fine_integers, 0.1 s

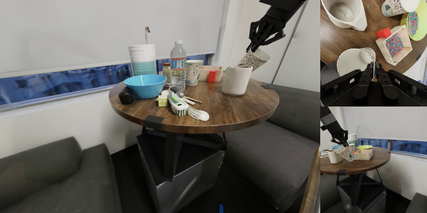R 473 -142 156, 44 -6 -90, 88 -15 44, 5. Camera 276 481 178, 73 -50 -47, -59 -81 -5
47339,-14250,15605,21087,17901,4280,479

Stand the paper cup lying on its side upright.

51361,-13778,15179,23279,19893,1103,0
